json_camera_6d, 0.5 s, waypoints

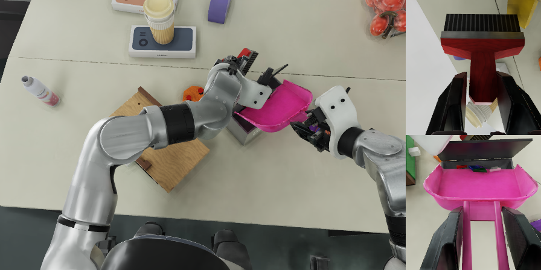R 189 -29 591, -46 -37 81, 81 -56 20, 34. L 60 -145 659, 16 -46 88, -44 76 48, 24. Camera 728, 0 -35 -94
{"right": {"position": [0.189, -0.029, 0.591], "rotation": [-0.372, -0.744, -0.555, 0.806, -0.556, 0.205], "gripper": 0.034}, "left": {"position": [0.060, -0.145, 0.659], "rotation": [0.882, 0.465, 0.079, -0.443, 0.759, 0.477], "gripper": 0.024}}

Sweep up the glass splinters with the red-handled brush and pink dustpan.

{"right": {"position": [0.192, -0.032, 0.594], "rotation": [-0.394, -0.796, -0.460, 0.821, -0.530, 0.213], "gripper": 0.000}, "left": {"position": [0.060, -0.145, 0.658], "rotation": [0.882, 0.465, 0.079, -0.444, 0.759, 0.477], "gripper": 0.000}}
